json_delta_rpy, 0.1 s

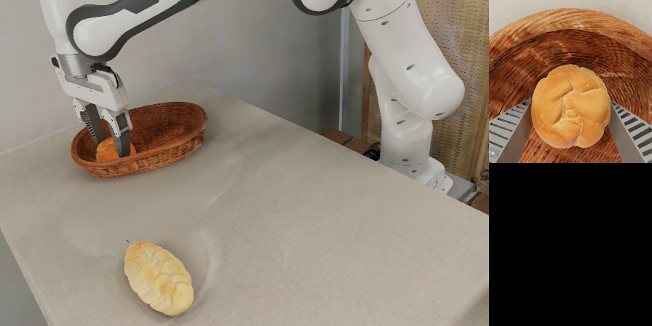R 539 -420 33, -1 1 -100, 21 -98 -1, 77. Camera 800 498 553, -47 -69 -56, -78 62 -11

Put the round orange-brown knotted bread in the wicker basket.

{"arm": {"rotation": {"roll": -0.3, "pitch": -0.3, "yaw": -0.4}, "grip": 1.00}}
